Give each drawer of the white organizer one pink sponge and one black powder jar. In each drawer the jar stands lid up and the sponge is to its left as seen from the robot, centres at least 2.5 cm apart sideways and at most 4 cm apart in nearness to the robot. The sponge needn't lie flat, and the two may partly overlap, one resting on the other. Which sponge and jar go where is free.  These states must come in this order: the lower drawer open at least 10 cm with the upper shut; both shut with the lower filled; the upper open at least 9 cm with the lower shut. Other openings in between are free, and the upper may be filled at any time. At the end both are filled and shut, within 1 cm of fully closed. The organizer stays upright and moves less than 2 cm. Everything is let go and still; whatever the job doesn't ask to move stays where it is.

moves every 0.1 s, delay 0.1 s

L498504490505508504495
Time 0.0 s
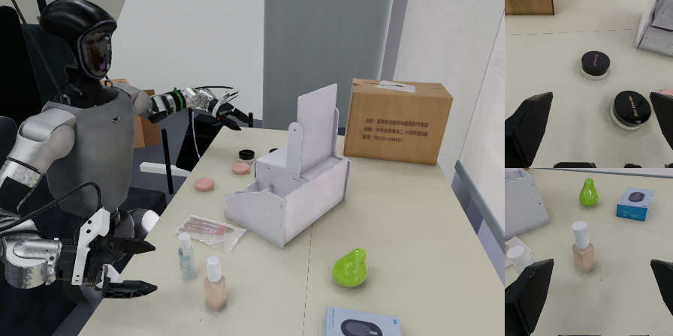C529 R462608366591532526524508403080e387600384 L496618543583541461461492408080e425597529

L496508479511516508495
L494513469516524512500
L492516466519527515500
L491518465520528516500
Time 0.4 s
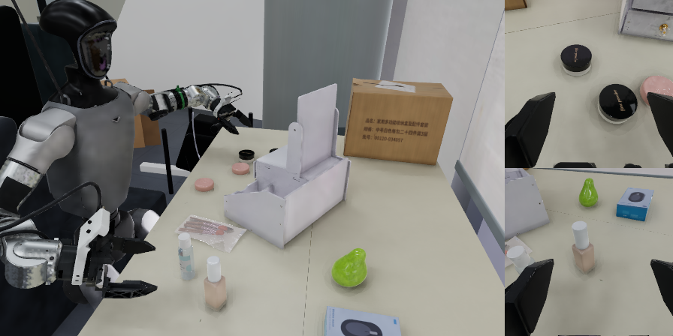C529 R462608366591532526524508403080e387600384 L495619537574549453448497415075e426595530

L491517465520529515500
L491518466520528515500
L490518467520528515500
L491517471518525514500
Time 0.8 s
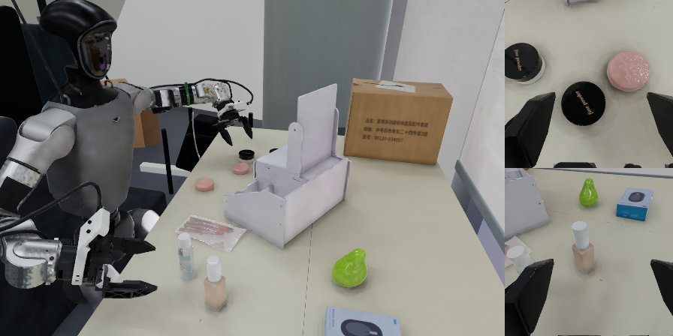C529 R462608366591532526524508403080e387600384 L493624524546570446422502437075e430591531

L491515477516521513500e518484498
L493511488511512509500e511488499
L495507496505505505500
L499502497
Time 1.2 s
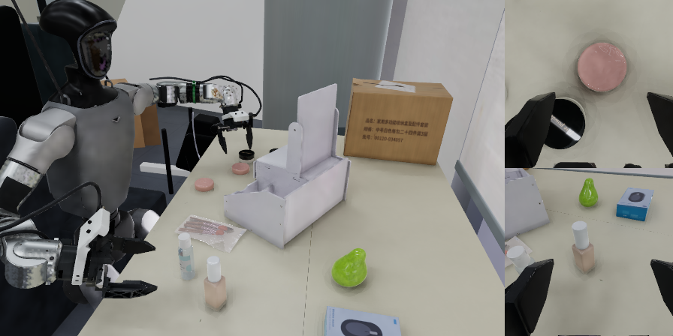C529 R462608366591532526524508403080e387600384 L490629516520586453408500461075e435586530

L502498498
L503497498
L503497498
L502498499
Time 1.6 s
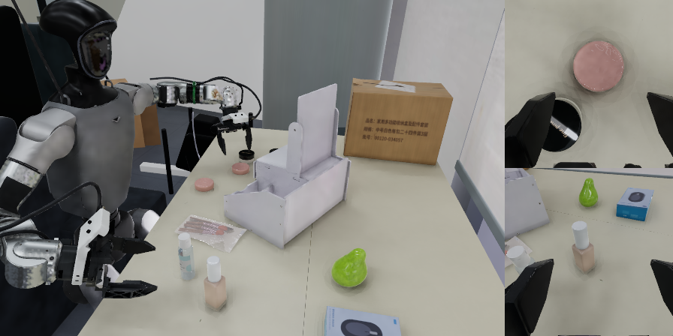C529 R462608366591532525524508403080e387600384 L489630515518587453408499462075e435586530

hold
L501499498
hold
hold
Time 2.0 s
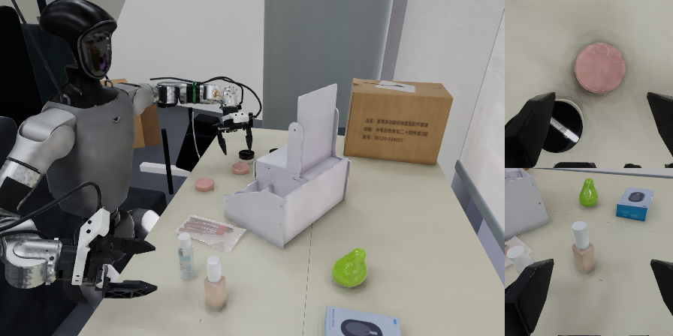C529 R462608366591532525524508403080e387600384 L489630515519586453408499462075e436586530

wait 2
L502509493
L504519486
L504525484
L503526488503500501500
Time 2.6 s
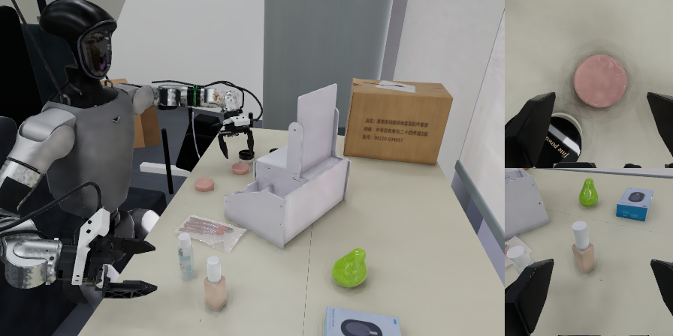C529 R462608366591532525524508403080e387600384 L491633511520584449408499461075e436588529

L502524494505500501500
L501524498506500501500
L500516502506501501460
L499510505506501501460
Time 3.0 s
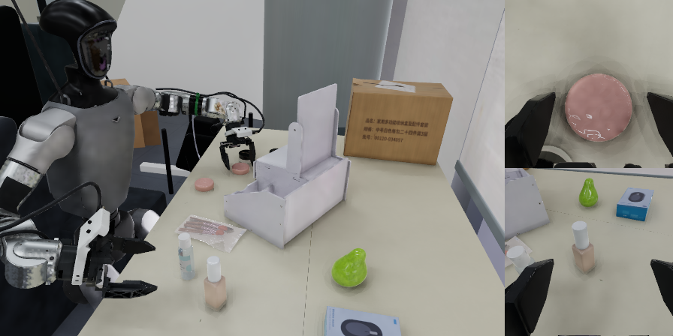C529 R462608366591532525524508403080e387600384 L492639506520583448408497460069e438592527

L499505506506501500473
L500504506505501500491
L500504506505501500490
L499504507505501500490
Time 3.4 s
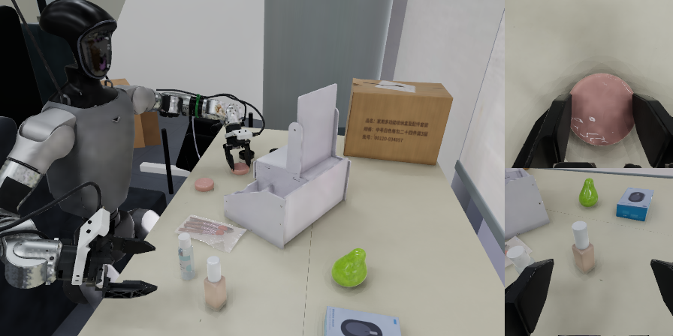C529 R462608366591532525524508403080e387600384 L492640506520584449408498460045e438593527

L496490507504501500490
L493476507
L488476507501491499490
L484482502497482499490
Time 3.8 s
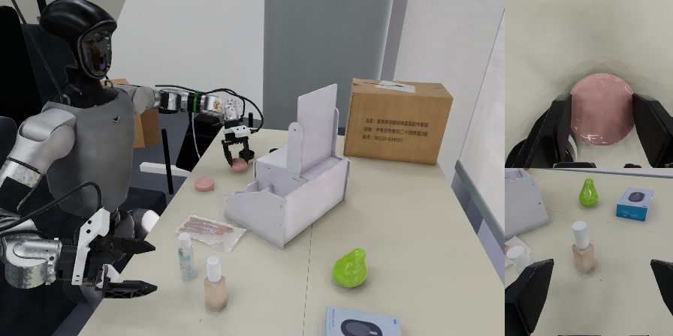C529 R462608366591532525524508403080e387600384 L490638510519588456408500460045e435590529

L478488498494473498490
L477486500495469496490
L482494499496476496490
L490500499497484496490
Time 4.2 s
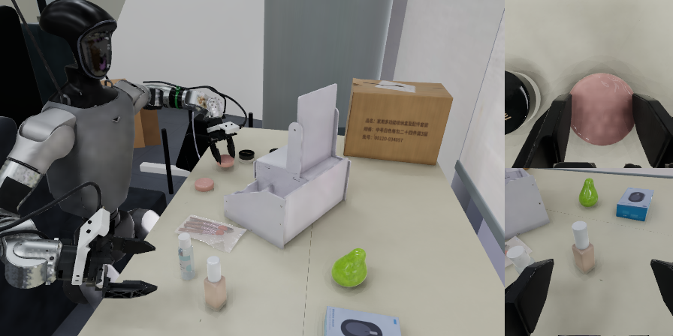C529 R462608366591532525524508403080e387600384 L481637513529588462422499437045e424589532

L497509498497493498490
L496516497497497501490e496504499
L497512497
L497507496
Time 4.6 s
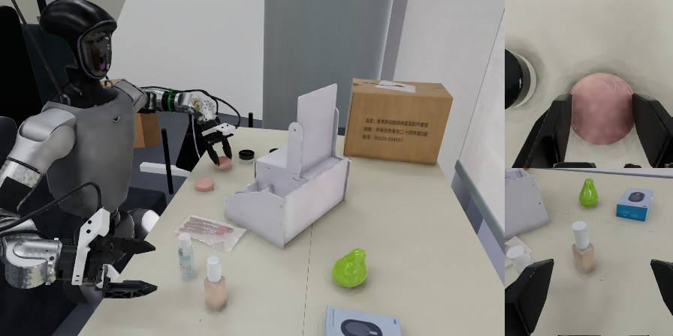C529 R462608366591532525524508403080e387600384 L479639514538586467431502428045e419592532

L498501495497500501490
L497501495497499501490
L497500495497499501490
L497500495497500501490
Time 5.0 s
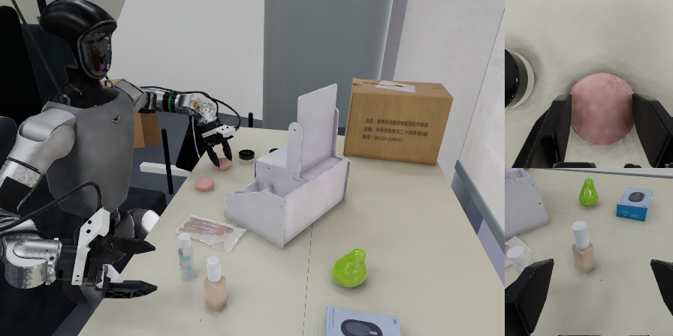C529 R462608366591532525524508403080e387600384 L479640514538587467431502428045e419592532

L498501497497500501490
hold
hold
hold
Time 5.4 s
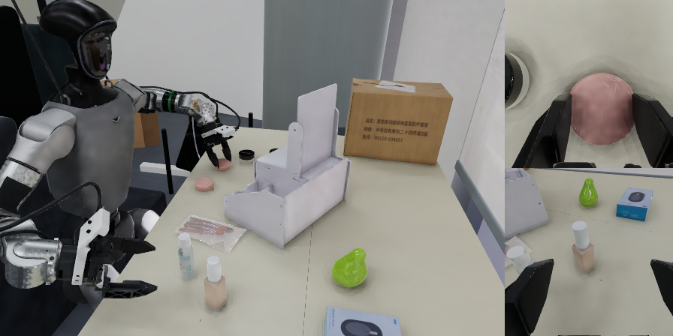C529 R462608366591532525524508403080e387600384 L479640513537586465431501427045e419592532

hold
hold
L499500500500500500517
L499500500500500500517
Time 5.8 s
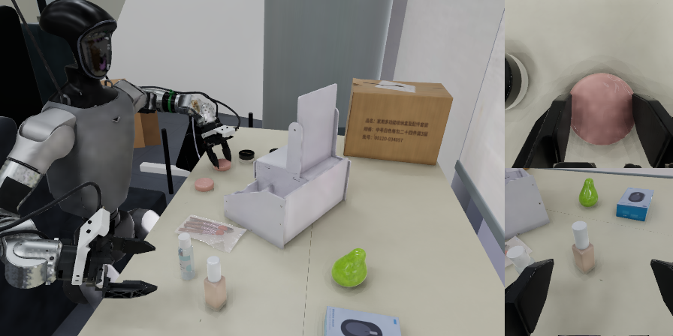C529 R462608366591532525524508403080e387600384 L479640513537586465431500428047e419592532

L500500500500500500511
hold
L497484503
L494469507
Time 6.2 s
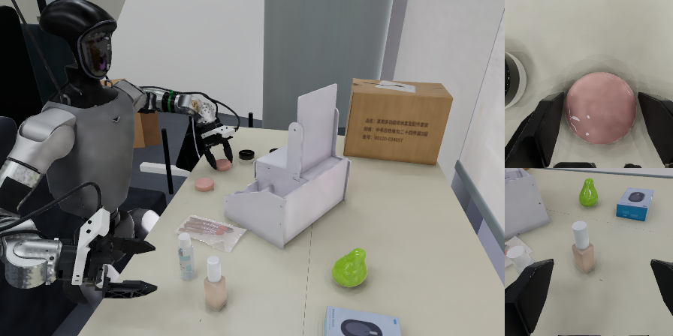C529 R462608366591532525524508403080e387600384 L478640513537586465431500427060e419591532

L503465501497497497500
L515469492493495494500
L533482475486491491500
L545492465481487488500
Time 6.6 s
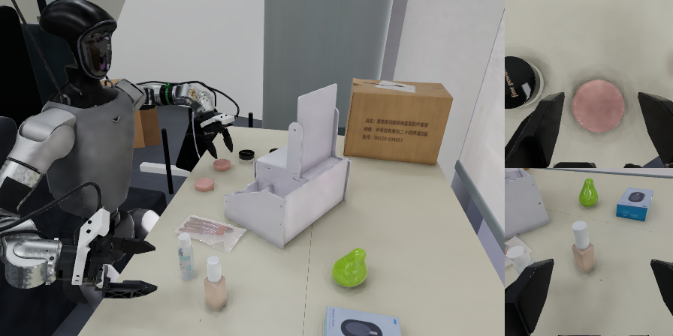C529 R462608366591532525524508403080e387600384 L481630512542582461434499425060e419590532

L551500458477485488469
L549506458477485490469
L542507465482488492481
L534506472486491493500
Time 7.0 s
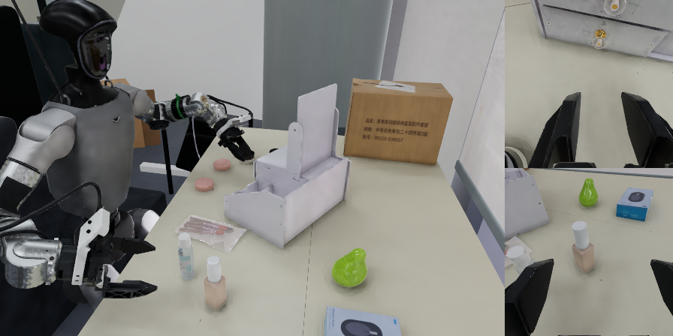C529 R462608366591532525524508403080e387600384 L500627497562560450446487417031e428602525

L518504485494495496500
L508502494498498498500
L502500500
hold
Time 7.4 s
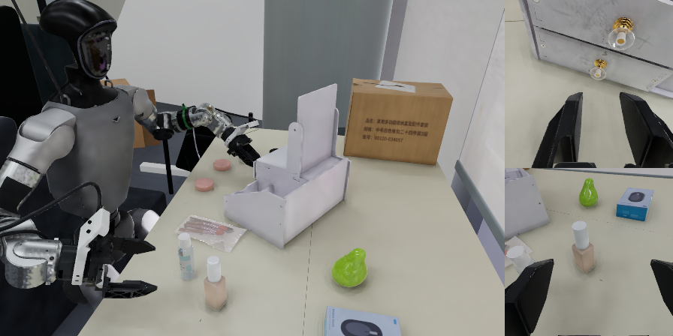C529 R462608366591532525524508403080e387600384 L506628492568553449451481415030e432608520

L501499498
L501499498
L501499498
hold
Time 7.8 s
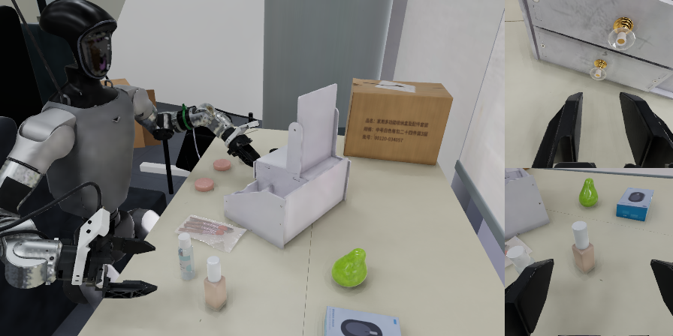C529 R462608366591532525524508403080e387600384 L506628492568553449451481415030e432608520

hold
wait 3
L508507496
L515514491
L517518491
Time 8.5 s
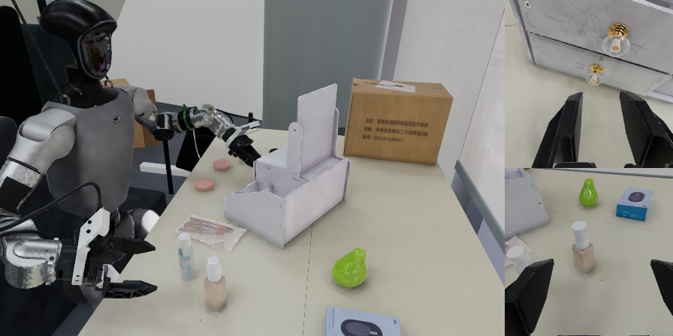C529 R462608366591532525524508403080e387600384 L507628490568552448450481416030e433608520

L513519494503499502500
L511515496503499501500
L511513496
L507509499502499500477
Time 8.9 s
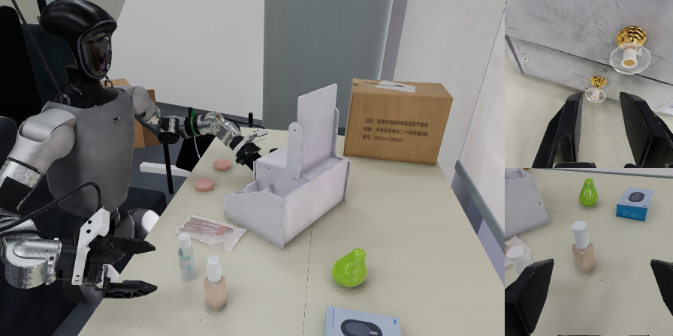C529 R462608366591532525524508403080e387600384 L512633486568552448450480416030e438609516

L503506501502500500477
L500503500502501501488
L499503500502501501490
L499503500502501501490
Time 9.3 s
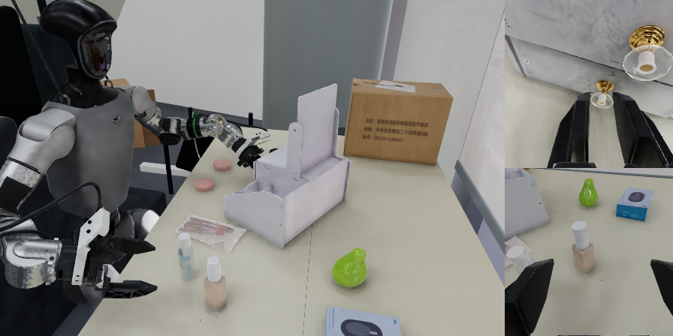C529 R462608366591532525524508403080e387600384 L514634486569552449451481415018e439610515

L499502500501501501490
L493502506
L487502512
L476502522
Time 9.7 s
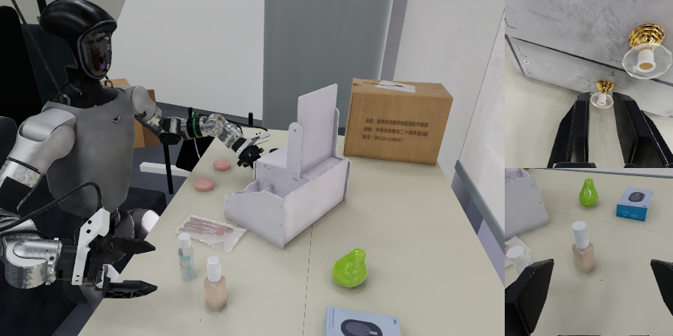C529 R462608366591532525524508403080e387600384 L513634487568552449450482415018e438609516

L470501529
L465501534
L464500536498498501490
L465499536498498501490
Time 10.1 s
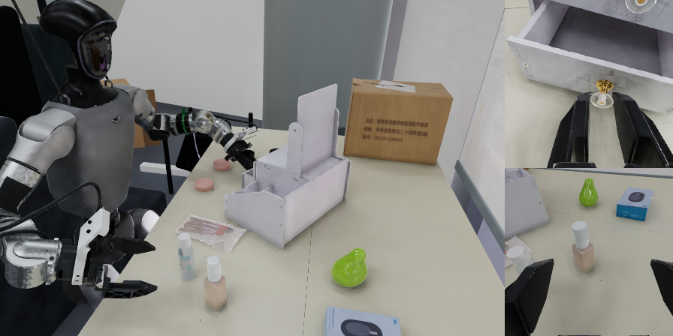C529 R462608366591532525524508403080e387600384 L503634496568552448448484416018e428608521

L466499536498497501490
L472499530498497501490
L478499525498497501490
L488500515497497501490
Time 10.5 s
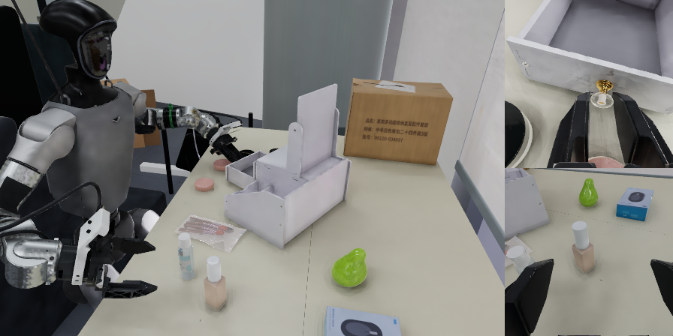C529 R462608366591532525524508403080e387600384 L492634507568552448448485416018e417605525

L494500510497497501490
L497501506498497502514
L498501505498497502510
L498500505498497501507
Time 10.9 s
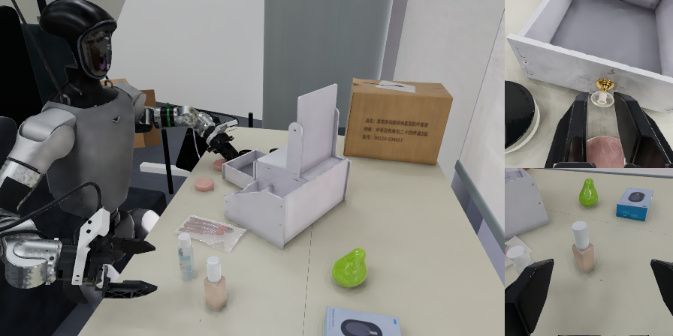C529 R462608366591532525524508403080e387600384 L490634509567553448448484416020e415604525

L499497503498498500500
L496486504498498499500
L493477503
L483475493504507501500
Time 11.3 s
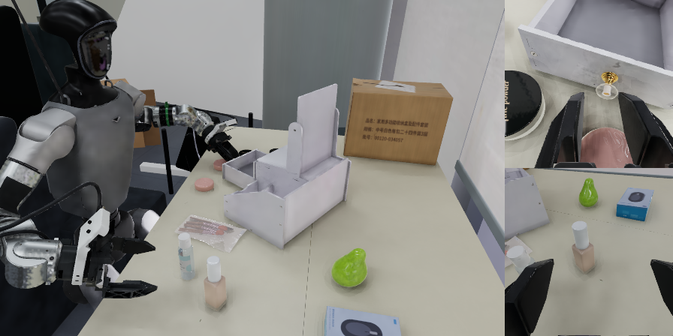C529 R462608366591532525524508403080e387600384 L488633511568553450451482414028e413603526

L476478482509515503500
L468484471514522504500
L464489466515525505500
L462496464517526505540
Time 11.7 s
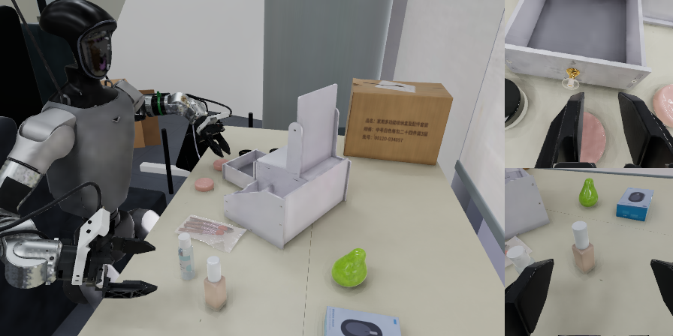C529 R462608366591532525524508403080e387600384 L479627505557562446437490423028e410596529

L462502465518526505540
L467507471516522504534
L473508478515519503515
L485508491511510502505
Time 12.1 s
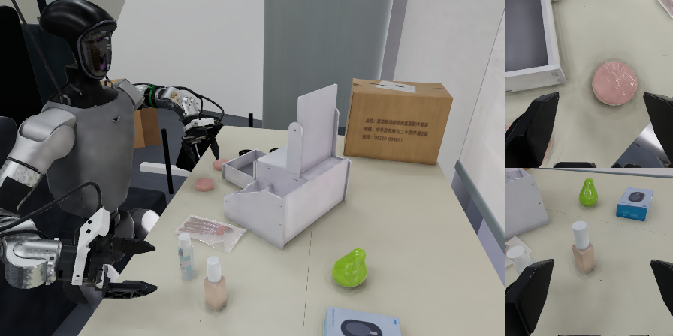C529 R462608366591532525524508403080e387600384 L466627492535574443417496444072e409589531

L494506499507504501500
L500505505504499500500
L501503505504499499500
L502503505504500499500
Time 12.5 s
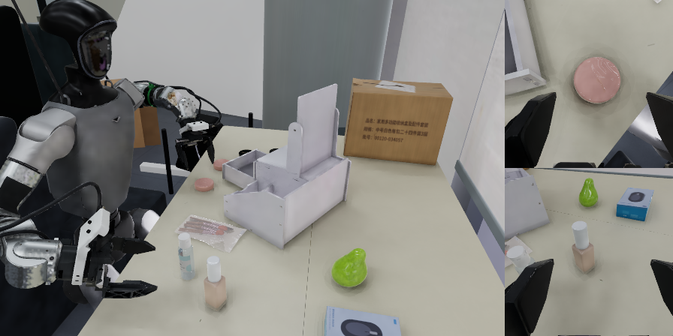C529 R462608366591532525524508403080e387600384 L463628489530578444414497450074e410588532

L502503506503499499500
L502502505
L501501503
hold
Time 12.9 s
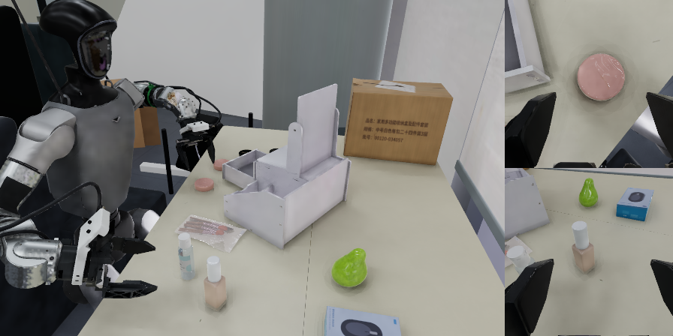C529 R462608366591532525524508403080e387600384 L464628490531579447414499449074e410588532

hold
hold
hold
L502510493500501500500
L504520486500502500500
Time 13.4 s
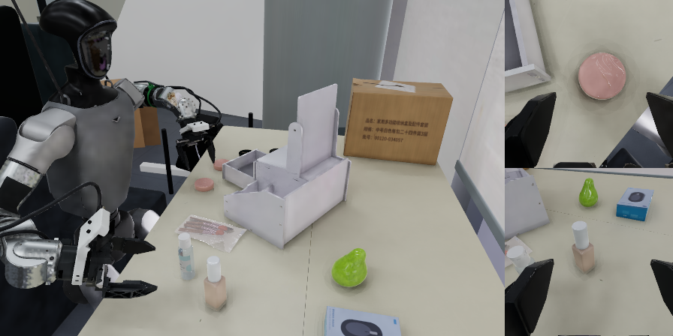C529 R462608366591532525524508403080e387600384 L464629490531579447414499449074e410588532

L505525484
L503526486500502501500
L502524489
L502521490
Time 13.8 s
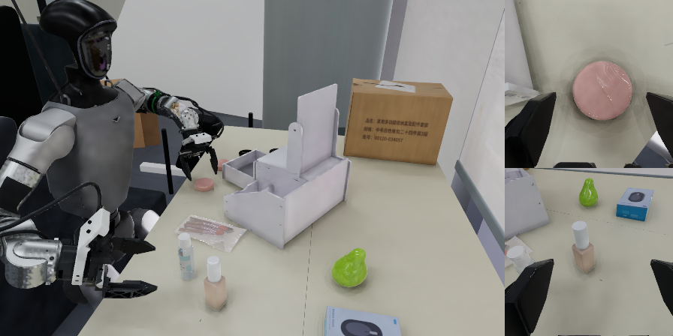C529 R462608366591532525524508403080e387600384 L466636485530579446413500450074e414591532

L501513494501501501461
L500507497501501501461e506499501
L499502499500501501474
L500500499500500500490
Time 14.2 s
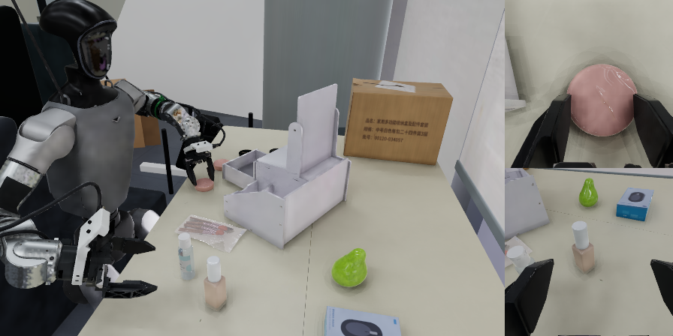C529 R462608366591532525524508403080e387600384 L466641484530580447413500451046e417593531

L499499497498500501490
L498499497498500501490
L499483495
L501466493
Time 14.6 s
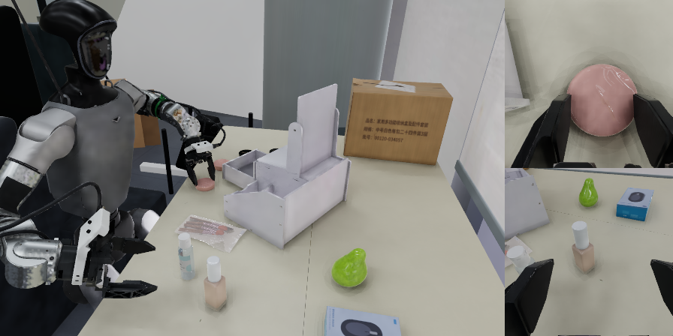C529 R462608366591532525524508403080e387600384 L467640484530580448413501451046e418592531

L506453493499498501490
L511450495499495501490
L519463503499490502490
L524477512499485503490
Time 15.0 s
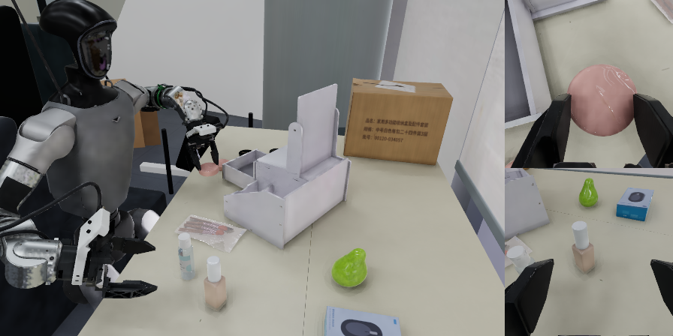C529 R462608366591532525524508403080e387600384 L471625483534579449414503449046e423590532

L538492524499477504490e520491499
L550498532499472504490e522490497
L557503537498469504490
L559504537497468503490
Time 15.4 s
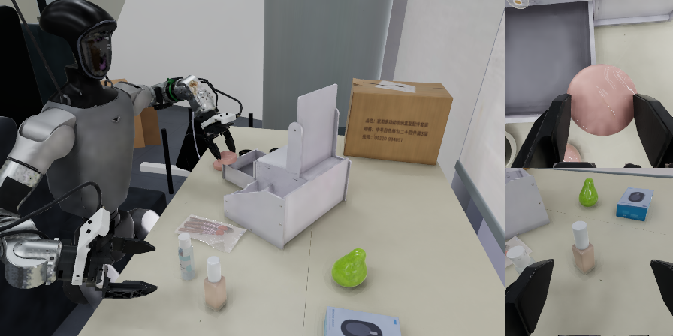C529 R462608366591532525524508403080e387600384 L483621490543580458427503431046e430588531

L548506533499473503490
L538507528500478504490
L518507517500487504490
L507504509499494502490
